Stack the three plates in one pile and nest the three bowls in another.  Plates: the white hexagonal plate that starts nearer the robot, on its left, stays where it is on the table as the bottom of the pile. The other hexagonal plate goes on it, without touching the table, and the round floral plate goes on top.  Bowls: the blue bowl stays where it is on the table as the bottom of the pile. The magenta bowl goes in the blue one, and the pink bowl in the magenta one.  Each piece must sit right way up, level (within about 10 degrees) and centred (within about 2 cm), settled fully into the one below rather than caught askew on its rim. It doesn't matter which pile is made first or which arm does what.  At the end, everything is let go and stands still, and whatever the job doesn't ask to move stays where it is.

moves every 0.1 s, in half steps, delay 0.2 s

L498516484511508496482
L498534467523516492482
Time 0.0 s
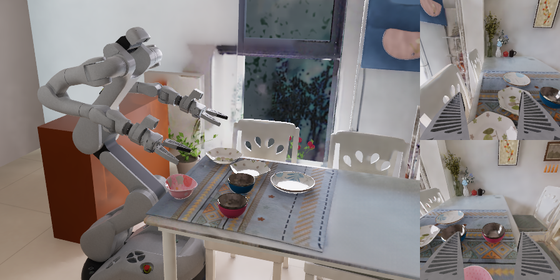C520 R475659636589535469467500405119e328612708 L518659756589534468467497406119e365609814

L498544454534526488469
L498546448541532483478
L497544446544534482472
L497542450547536483483
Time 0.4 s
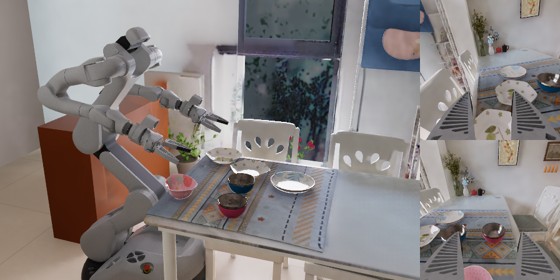C520 R475659636589535469467500405119e328612708 L518666749586535463455518412081e371613820

L498542454549536482474
L495544453549536482483
L496544455549536482477
L497544456549536482486
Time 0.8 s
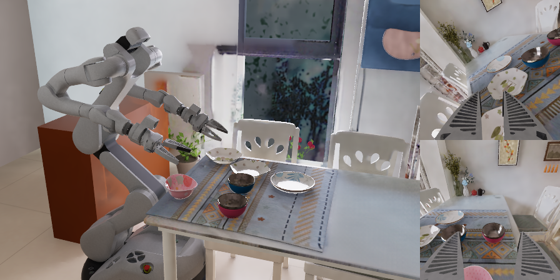C520 R475659636589535469467500405119e328612708 L517675740581538455441551438043e385618831

L499544456549536482494
L501544457549536482500
L505544460545534484500
L509544461543530484500
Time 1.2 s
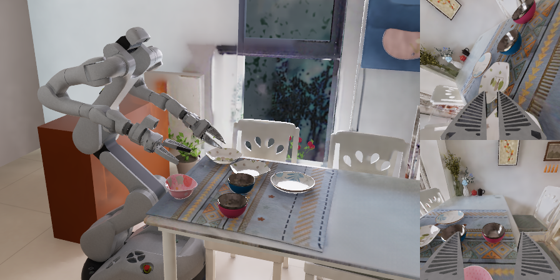C520 R475659636589535469467500405119e328612708 L516684731573545449438575476023e401623837

L513544465535526485500
L521538471527520488500
L518532479516512492500
L520522486507504495500
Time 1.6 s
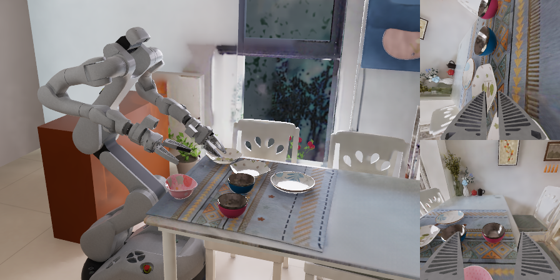C520 R475659636589535469467500405119e328612708 L516694723568553448444582511023e417629838

L512512493
L506504498
hold
hold
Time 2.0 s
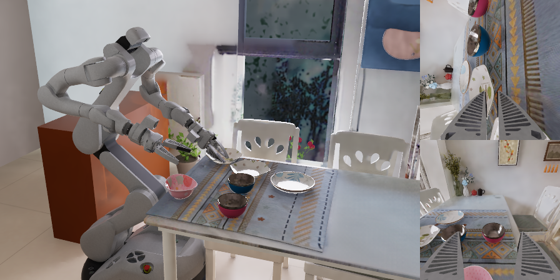C520 R475659636589535469467500405119e328612708 L519698720567554449447583517023e423633836

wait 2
L514510493
L529520487
L536524481
L537526480
L532520482
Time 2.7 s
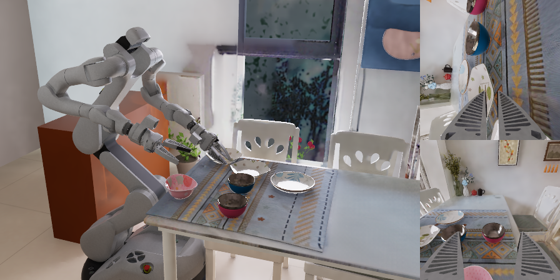C520 R475659636589535469467500405119e328612708 L523701719567554449447583518023e425635834

L523514487
L512508491500500500477
L504504494500500500477
L501500497500500500494
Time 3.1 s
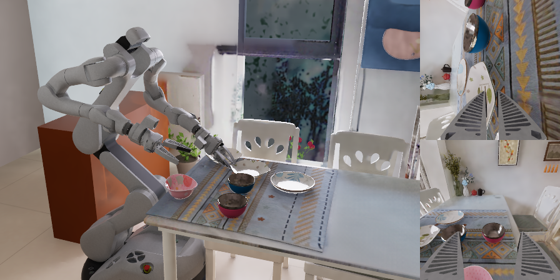C520 R475659636589535469467500405119e328612708 L528705716567554449447583518014e429639830

L500500500500500500495
L500500500500500500495
hold
L494482507
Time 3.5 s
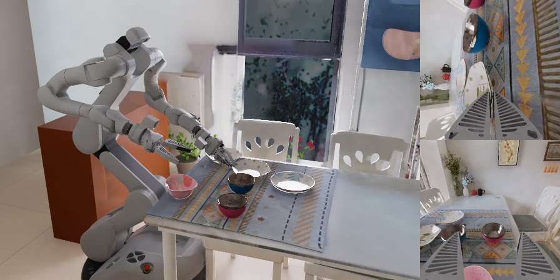C520 R475659636589535469467500405119e328612708 L529705716567554449447583518005e429639830

L490466512
L479442529500496500495
L467430544
L451434563501492502495
L434446577501490504495
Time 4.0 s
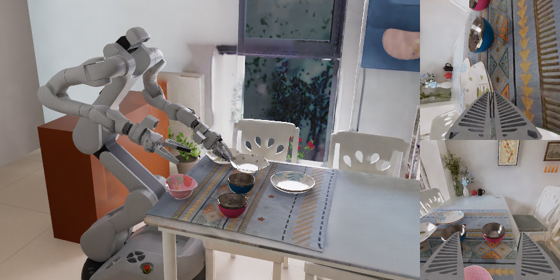C520 R475659636589535469467500405119e328612708 L526696720568554450447583517005e426635834

L423468588501490504495
L417484592499490504495
L412508592501490508495
L414516585500492506495
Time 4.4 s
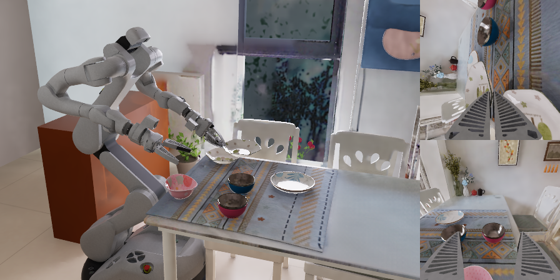C520 R475659636589535469467500405119e328612708 L516685736572553455446583513005e413619844

L429528568500494506495
L442536557502496506495
L463532539
L477526525
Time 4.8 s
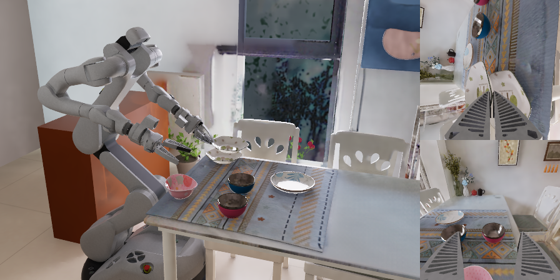C520 R475659636589535469467500405119e328612708 L503688752573555459444582511005e401600849

L490512512
L497502503
hold
hold
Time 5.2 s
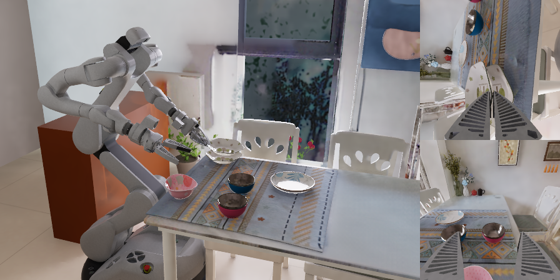C520 R475659636589535469467500405119e328612708 L498692757572556460443581511005e399596849

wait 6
L496512501497498499495
L492524503494496496495
L491536505495496498495
L497538503497496497495
L501528502
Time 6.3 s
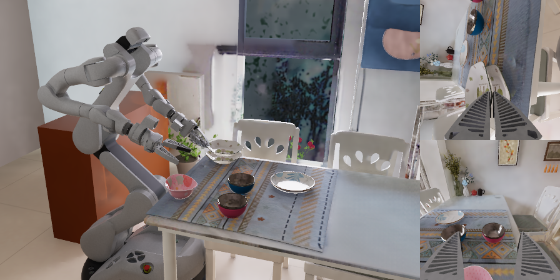C520 R475659636589535469467500405119e328612708 L497695757574554460444582508005e398597848

L503520501
L508512504505500526514
L502504499507502538510
L497488492509502559508
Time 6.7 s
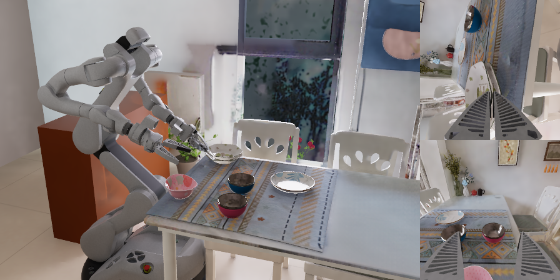C520 R475659636589535469467500405119e328612708 L497701758573556461441581506006e398601847

L492500496508500544500
L498490494503500520500e527510505
L502494495
hold
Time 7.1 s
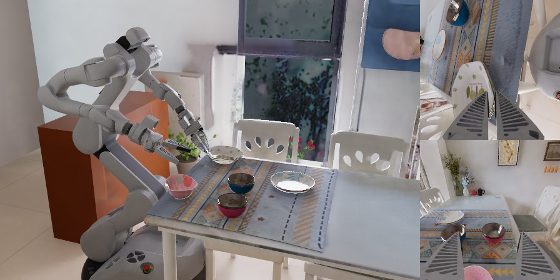C520 R475659636589535469467500405119e328612708 L497700758554576464421561510014e405600850

L498502501
L496504501
L496504501
L496502501
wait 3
L485498505
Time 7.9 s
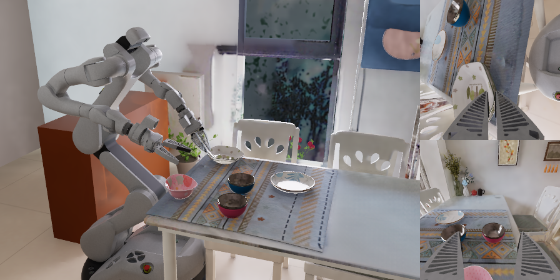C520 R475659636589535469467500405119e328612708 L497700757553576464421560510014e406600850

L469496509
L461494510
L455496512
L472468504502504499500
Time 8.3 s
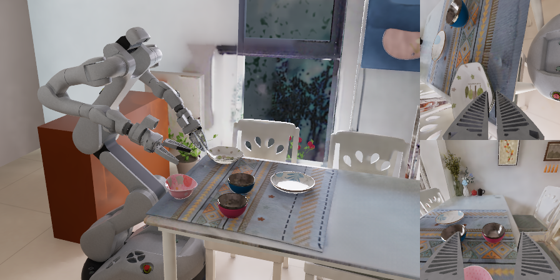C520 R475659636589535469467500405119e328612708 L494700758553577464421560510014e403597850

L487442494502506499500
L538454458504508499500
L581478430506510498500
L622474415504514488505e653634487
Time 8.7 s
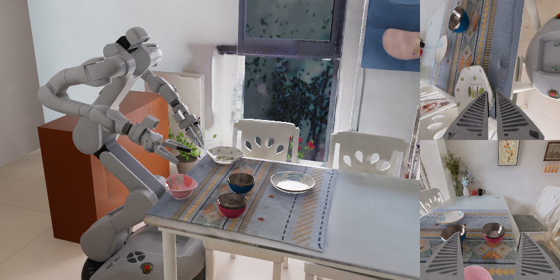C520 R475659636589535469467500405119e328612708 L490693758552577464421559513014e403592850

L634470413505516485505e664612470
L638476418506514487505
L646472417505514485500
L646472417506516483500
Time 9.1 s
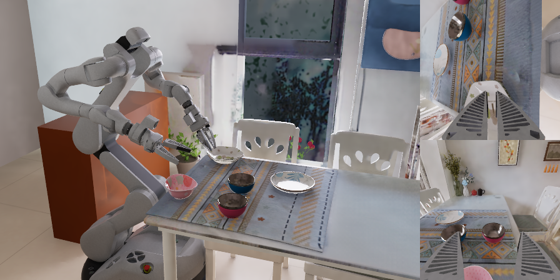C520 R475659636589535469467500405119e328612708 L506692742549579462423559523018e429614847

L644472417506516483500
L642474416505516485500
L639476415506514487500
L630484414505514490500
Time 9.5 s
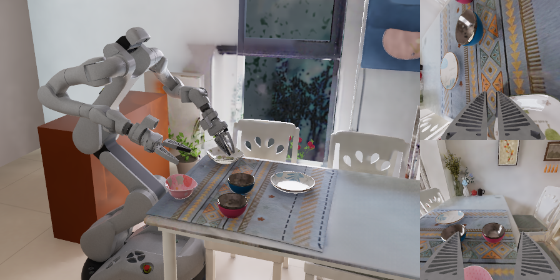C520 R475659636589535469467500405119e328612708 L530692725549578460430562535019e457624835

L630484414502512489500e595502423
L617494417503512490500e587496423
L617492423503510490500
L591504435502508493500
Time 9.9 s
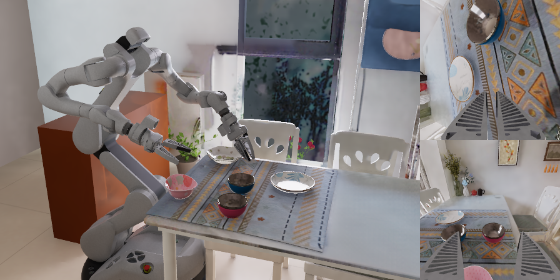C520 R475659636589535469467500405119e328612708 L553694709549577459437563544019e476628820

L569514445501506496500
L543520465
L526518478
L510512488
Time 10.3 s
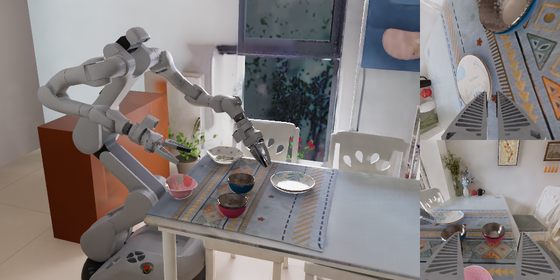C520 R475659636589535469467500405119e328612708 L569697698549576458441565549019e486629808

L502504493
L501500496
hold
hold
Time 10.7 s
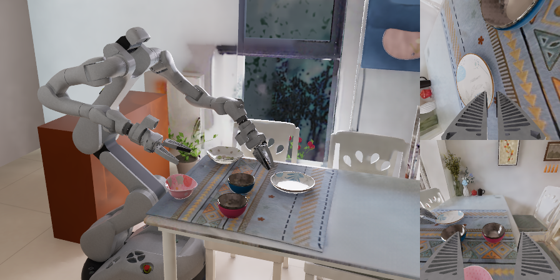C520 R475659636589535469467500405119e328612708 L571698696550576458442565549019e487629805

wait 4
L505516492
L512532485
L518538480
L524536478
L522526484
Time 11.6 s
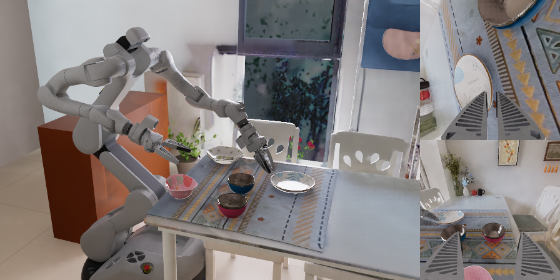C520 R475659636589535469467500405119e328612708 L573703694549576457442565549019e488630803

L517516488
L511508494500500500480
L506502498500500500480
L502500499500500500494
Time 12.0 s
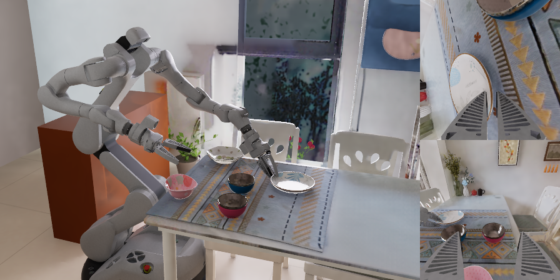C520 R475659636589535469467500405119e328612708 L576708691549576457442565549013e489631798

L502498499499500498495
L502498499499500498495
L501498502500500500495
hold
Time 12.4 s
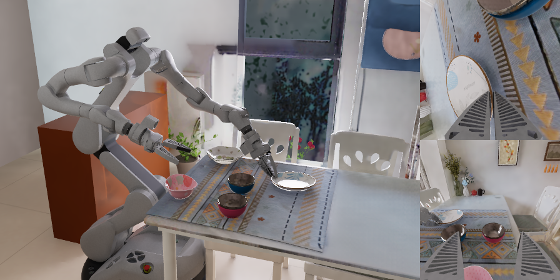C520 R475659636589535469467500405119e328612708 L576709690549576457442565549005e489631798

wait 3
L490492512
L475484526
L456476550
L439470567
L425466581
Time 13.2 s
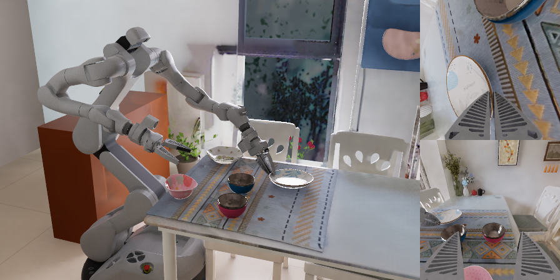C520 R475659636589535469467500405119e328612708 L573705694549576457442565549005e487630803

L417466588
L414470591
L410476592
L408484593
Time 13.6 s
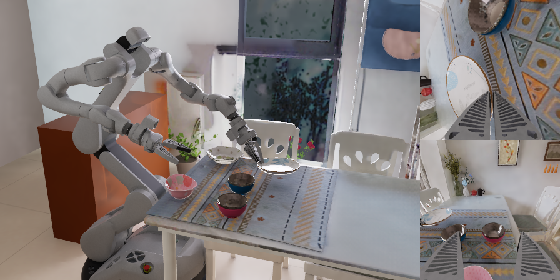C520 R475659636589535469467500405119e328612708 L559696709550575456442566548005e478625821

L406488594
L405500590
L406510586506500504495e416432562
L400520583507502506495e394460554
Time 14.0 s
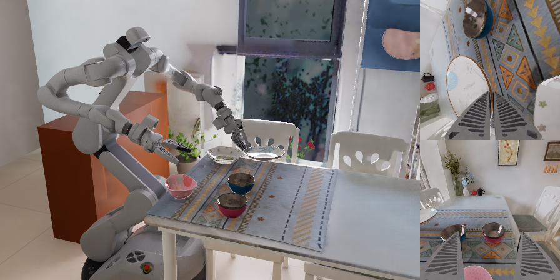C520 R475659636589535469467500405119e328612708 L545687726551574456443567547005e465612838

L393528580503502508495
L385532587502500510495
L381532594502500510495
L389530592501500508495
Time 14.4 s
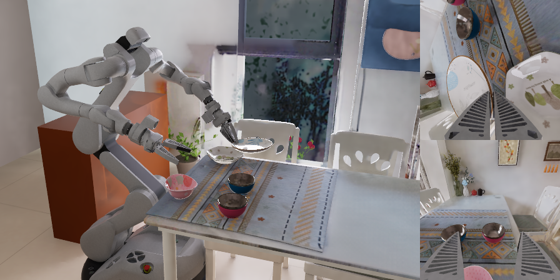C520 R475659636589535469467500405119e328612708 L531684742552574457444567549005e443601849

L396534589500498506495
L415536576
L432536563
L455528546
